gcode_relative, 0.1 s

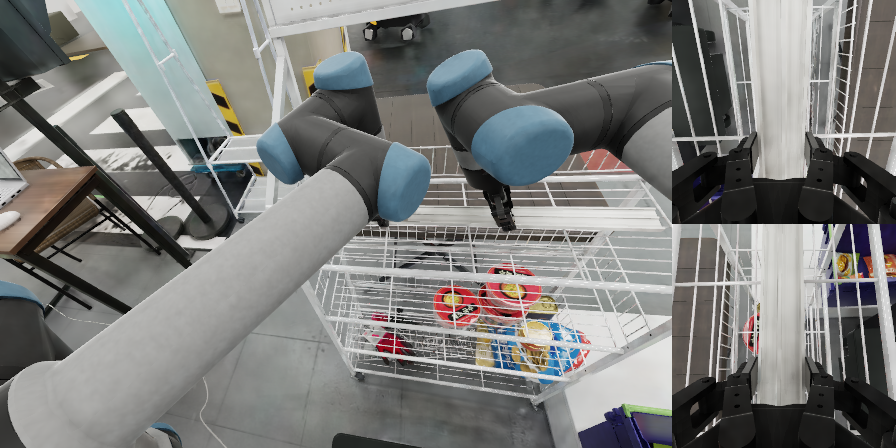R 577 -135 952, 0 -41 -91, -100 1 0, 40. L 581 91 950, -1 -14 -99, 100 -2 0, 39. Camera 183 32 1400, 60 26 -75, 18 -97 -19

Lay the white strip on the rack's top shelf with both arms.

T1 G91 G1 X-0.5 Y0.0 Z-0.4 A0.0 B0.0 C0.0 S66.3
T2 G91 G1 X0.0 Y0.0 Z0.0 A0.0 B0.0 C0.0 S66.3
